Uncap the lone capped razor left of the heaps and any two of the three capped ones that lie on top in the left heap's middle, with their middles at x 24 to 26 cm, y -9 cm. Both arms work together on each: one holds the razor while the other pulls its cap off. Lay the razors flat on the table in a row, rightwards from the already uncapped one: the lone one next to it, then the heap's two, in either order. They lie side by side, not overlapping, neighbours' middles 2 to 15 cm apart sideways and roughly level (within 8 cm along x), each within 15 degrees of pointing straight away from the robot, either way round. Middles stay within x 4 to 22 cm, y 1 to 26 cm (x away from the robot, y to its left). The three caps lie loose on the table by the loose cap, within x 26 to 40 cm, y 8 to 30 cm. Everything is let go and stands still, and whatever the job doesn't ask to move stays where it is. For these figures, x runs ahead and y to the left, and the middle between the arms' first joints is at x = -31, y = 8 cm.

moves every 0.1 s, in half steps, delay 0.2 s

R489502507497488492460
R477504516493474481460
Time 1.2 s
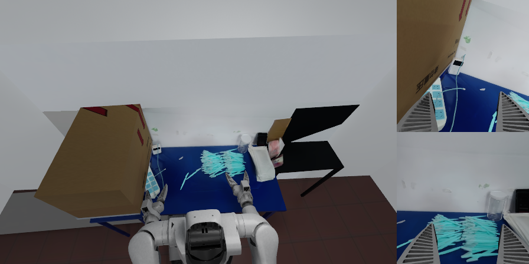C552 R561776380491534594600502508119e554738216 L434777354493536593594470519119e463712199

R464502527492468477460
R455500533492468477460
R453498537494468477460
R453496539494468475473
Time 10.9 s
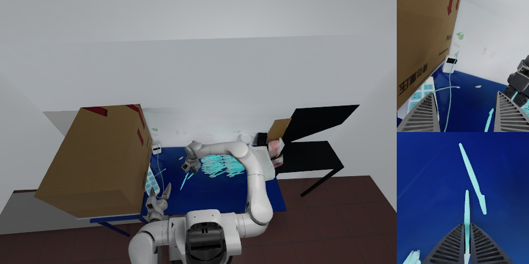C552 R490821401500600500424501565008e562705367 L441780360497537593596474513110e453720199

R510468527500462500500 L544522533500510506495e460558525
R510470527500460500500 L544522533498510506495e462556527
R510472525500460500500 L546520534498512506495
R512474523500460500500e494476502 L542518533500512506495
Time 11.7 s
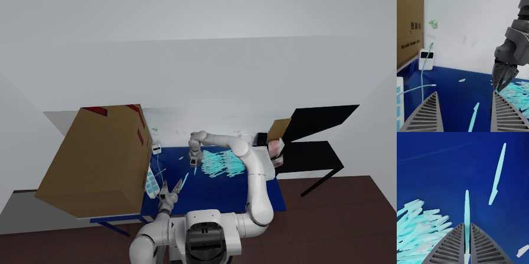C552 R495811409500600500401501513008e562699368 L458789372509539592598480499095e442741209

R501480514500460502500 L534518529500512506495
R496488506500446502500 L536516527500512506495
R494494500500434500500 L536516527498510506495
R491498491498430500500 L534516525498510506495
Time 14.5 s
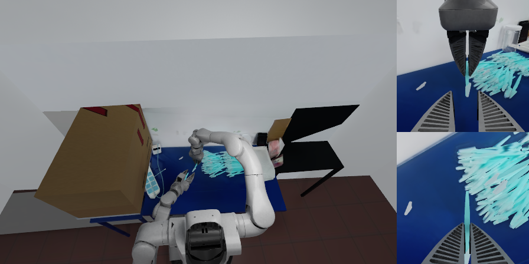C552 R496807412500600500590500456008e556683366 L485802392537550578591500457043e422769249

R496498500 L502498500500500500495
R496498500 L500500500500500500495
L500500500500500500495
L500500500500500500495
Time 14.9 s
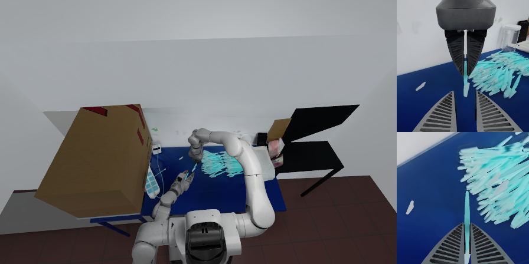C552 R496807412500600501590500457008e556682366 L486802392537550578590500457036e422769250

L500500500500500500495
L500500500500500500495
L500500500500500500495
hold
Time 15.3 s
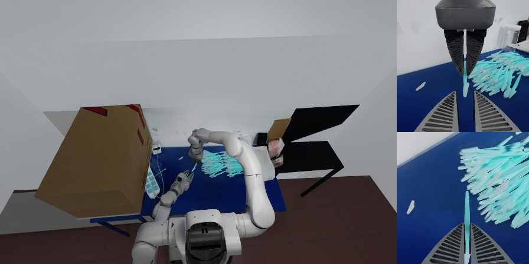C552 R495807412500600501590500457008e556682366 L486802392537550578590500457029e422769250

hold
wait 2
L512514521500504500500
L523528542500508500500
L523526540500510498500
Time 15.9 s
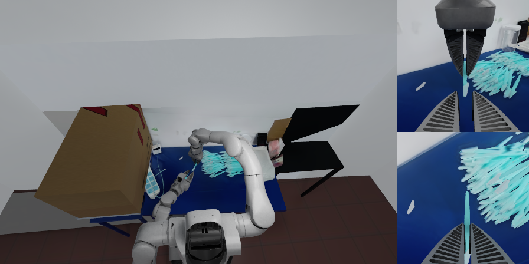C552 R495807412500600501590500457008e556682366 L486803393537550578590500457025e422769251

L518514531502510498500
Re486488497 L509506517502506500495
Re486488497 L501502508500502500495
R496494504 L502500500500500500494
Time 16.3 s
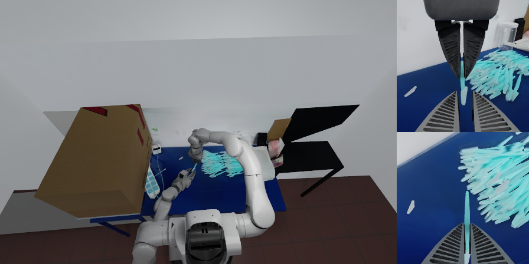C552 R496807412500600500590500456008e555682366 L490807399542550576587500451024e421771258

L500504500500500500494
L498504500500500500494
L498504498500500500494
L500502498500500500495
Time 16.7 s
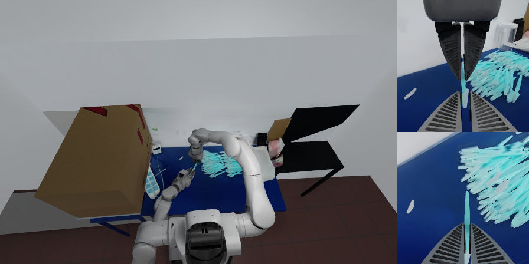C552 R495807412500600500590500457008e554680366 L490807399543550576587500451015e420771259

L500502500500500500495
L500502500500500500495
L500500500500500500495
L500500500500500502495
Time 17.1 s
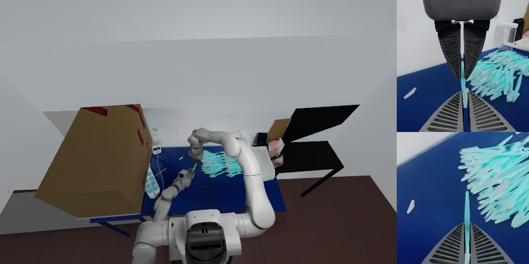C552 R495807412500600500590500457008e554680365 L490807399543550576587500451009e420771259

L491502485500500502507
L484500471
L474502450
L469502437
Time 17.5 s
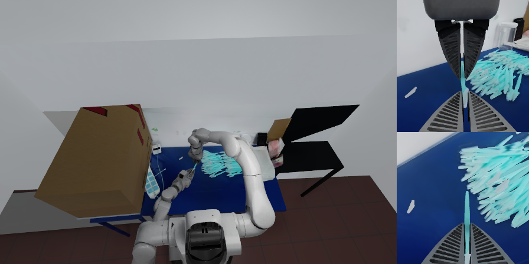C552 R495807412500600500590501457008e554680365 L489807398542550576587500451009e420770257

Re486490497 L482502452
Re484490497 L473500490498498498500
R494498500 L452496524498496498500
R495506486500492500500 L443500540498494500500
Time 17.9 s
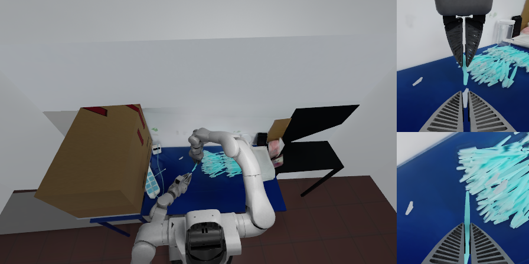C552 R496807412500600500590500456009e553679365 L483808389542550576588501452009e417765247

R492510471500484500500 L442502546
R487512461498480500500 L444500550500496500500
R490508473498488500500 L465498533
R487512463498488500500 L485504543500496500500
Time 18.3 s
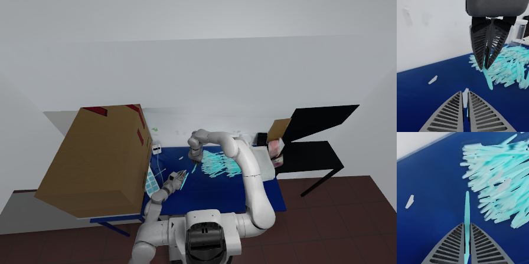C552 R495808409500600501593500463009e552678365 L472808397539551577589500455009e416766251

R482518446500482500500 L491512560498496500500
R480518440500480500500 L489512569500494500500
R484520443500480500500 L498510574500494500500
R484522445500478500500 L510514575500494500500
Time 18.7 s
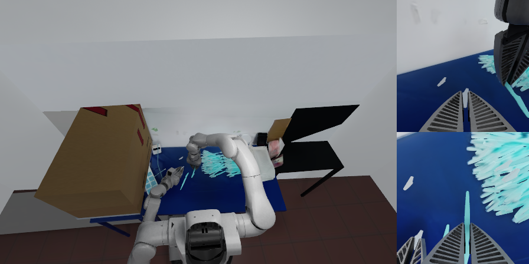C552 R492811401500600501596500473009e550676364 L468810406537552577590500457009e415769259

R486522449498482500500 L507510567500494502500
R488528453498480500500e494514504 L505516565500494502500
R488536451500476498500e496522506 L507524569500492500500
R495532458498486500500 L506516553502494500500
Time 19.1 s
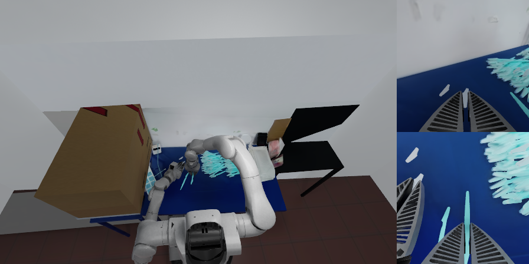C552 R488815392499600501599501488009e547674363 L470814418535553578592499460009e418772271

R497532464498484500500 L505516544502494500500
R495536465498476500500 L502528546500492502500
R498534468496484498500 L502524532
R508528481496496498500 L499512516
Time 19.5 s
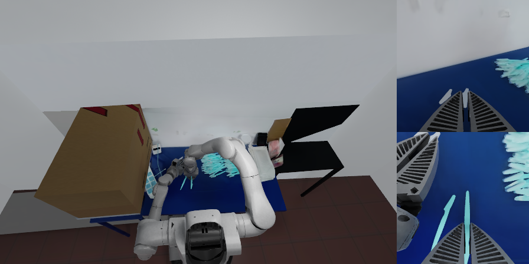C552 R486820386499600502600501503009e547677364 L471820427531553579593499464009e422774279

R510518495498500498514 L498506506502500500514
R510512499500500498511 L498504504502500500513
R508504499500500498506e506504502 L500496504502500502508
R510498499e508502503 L498492502
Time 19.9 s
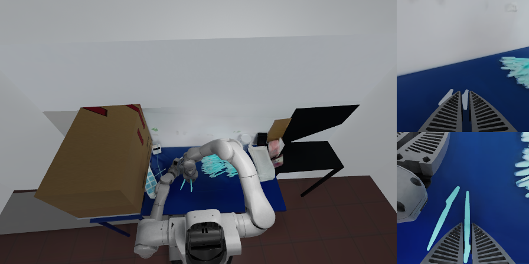C552 R485824382499600501600501508016e545680364 L471823430530553579594499465017e424774282

R506470494 L492472497
R506442494 L483454493
R504456494498548500500 L486466495
R506484496498594500500 L498490496
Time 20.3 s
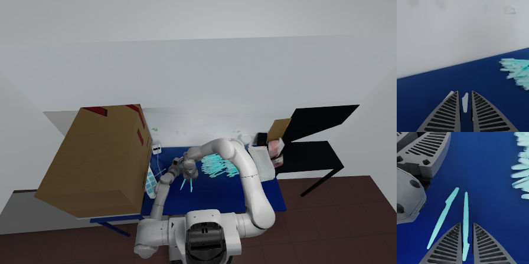C552 R485820383500600501600500508019e547679364 L470820430530553579594500465021e423774282

R514502505500612498500
R514504505500614496500
R514506503500614496500e503534508
R514508503500612496500e503548512
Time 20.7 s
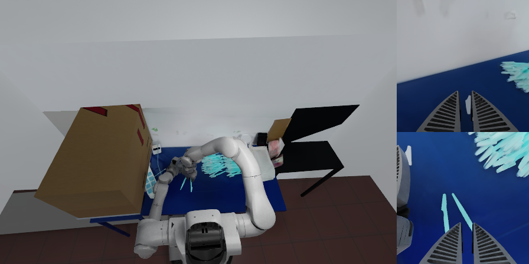C552 R484815382499600500585501447019e548676364 L469817430529553580594501465021e422774281

R520510504500614496500
R520510504500612496500
R520510502498612496500
R518512501498614496500
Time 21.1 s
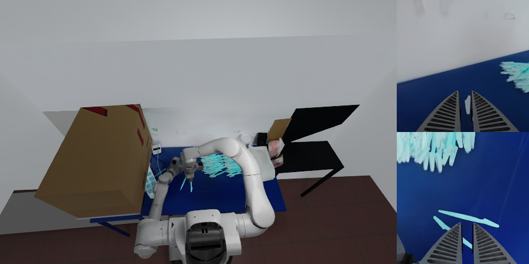C552 R483815382498600500520501402019e549684365 L469817429529553579594500465021e422774281

R512510499498606498500
R512506501500586496500
R513506509500594496500
R513502515502570496500
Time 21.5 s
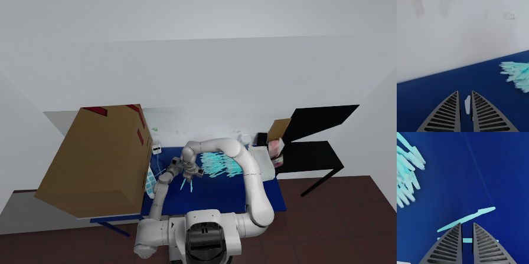C552 R484816381498600499458498409019e551692367 L470817429529553579594500465021e422774281

R515502517504580494500e528500502
R512504507502602496500e540506503
R512508505500614498500
R512506505500614496500
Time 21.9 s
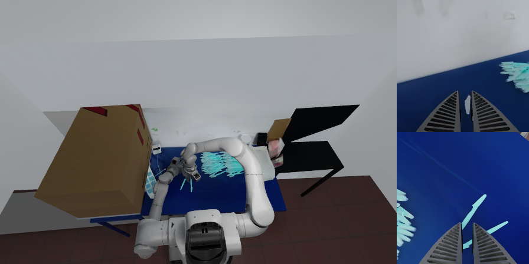C552 R485815382499600500415499447019e555691367 L470817429529553579594500465021e422774281

R539500521500584496500 L505488484
R564494535500552496500e548500498 L510478469500502498500
R554496528498526496500e536502499 L508484475
R550496524498524496500 L513484467
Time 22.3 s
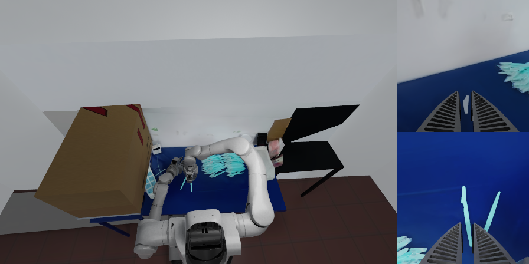C552 R487815385498600501401498510019e563692367 L470815427530553579594500465021e422774280

R560494529498528496500 L520472453
R569492537498528496500 L520470449502502500500
R573494538498530494500 L528474450
R575496540498532494500 L534478448
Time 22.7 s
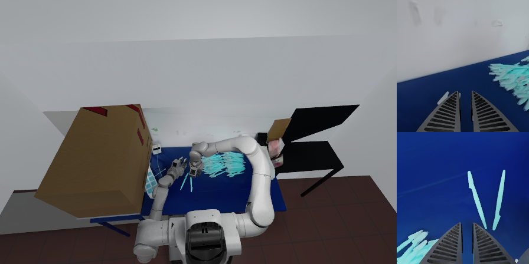C552 R495812392498600501404498527019e571691367 L473810420531552579593499464021e423774274

R568498535498528496500 L529480458
R568502535498530496500 L533484464500500502500
R571504538496536496500 L543486465
R560506529496528496500 L534490473502500500500
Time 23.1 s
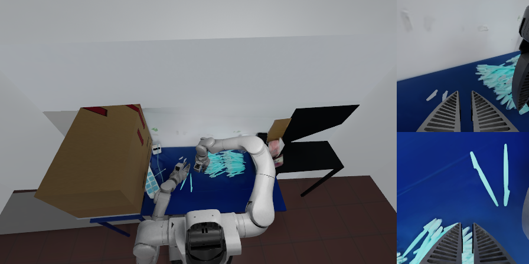C552 R506811400498600501410498544019e578690365 L480806411533552579593499462021e424774268

R562510527498530496500 L536492477
R568514529496538496500 L546492473502502500500
R553512520496528496500 L533492482
R551514518496526496500 L527496486
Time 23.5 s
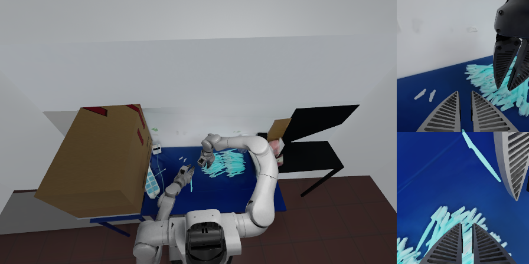C552 R516810408498600501421498561019e583691364 L489804404534552579592499461021e427774264

R561516521496536496500 L540496481
R568516527496542496500 L548494480502500500500
R558516523496540496500 L539496483
R539514509496526496500 L521494492502500502500
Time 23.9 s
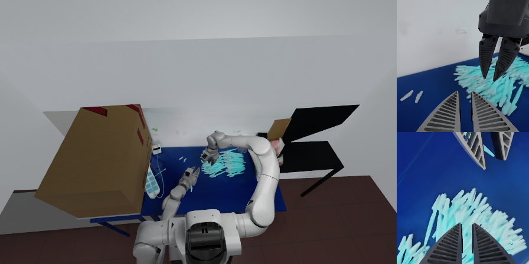C552 R524812415498600501436498577019e586693363 L498803400535551578592499460021e430775263

R532510506496524498500 L516492495
R530508506496528498500 L518494495502500502500
R529508508498528498500 L518494495
R518508499498516498500 L506496500
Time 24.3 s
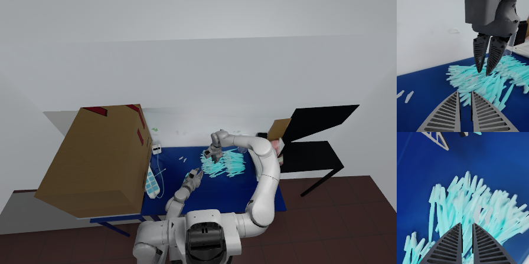C552 R531813419499600501452499588019e587695363 L504803397536551578591499459021e432775262

R518508495496516498500 L506496500502500500500
R516506497496520498500 L508496499
R518506499496520498500 L510496499
R514506495496518498500 L506496500
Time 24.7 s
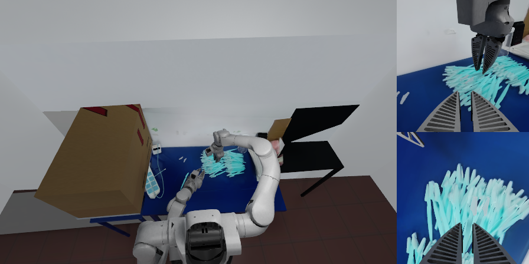C552 R534814421499600501463498593019e588696362 L507802396536551578591499458021e433776262

R513506493496514498500 L504496500
R513506493496520498500 L504496500502500500500
R512506495496528498500 L506496500
R514508495496528498500 L506496500504502500500
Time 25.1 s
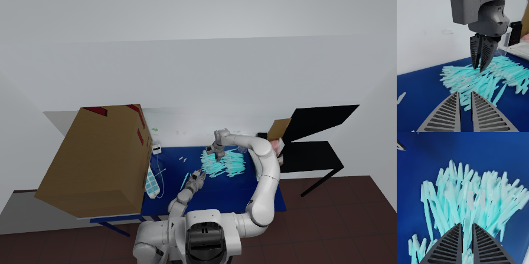C552 R536814423499600501473499596019e587697363 L509802395537551578591499458021e434776262

R509508491496516498500e500514500 L504496502
R505506486496506498500e500510500 L500500502
R507508483
R505506482
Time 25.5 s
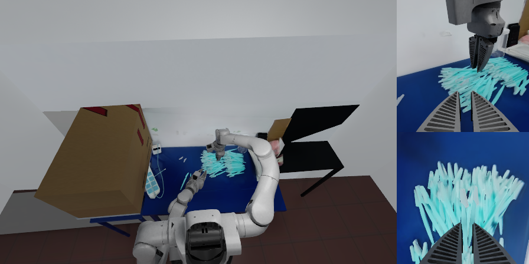C552 R537814424499600502487498599019e587699363 L510801394538550578590499457021e433775261

R505506484
R505506484
R505506486
R505504492
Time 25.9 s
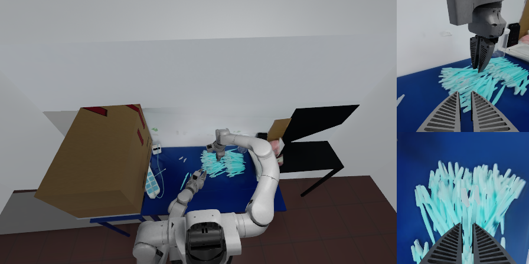C552 R537814424499600501487499599019e587699363 L510801395537550578590500457021e433775261

R502500496
hold
hold
hold
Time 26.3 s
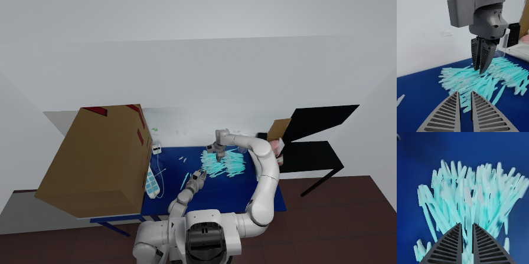C552 R538815422500600500487500599019e587700363 L510801395537550578590500457021e433775261

hold
R500510502500494500500
R500518504500490500500
R498522506500490500500
R498520504500492500500
R500516504500492500500
R500512504500494502500
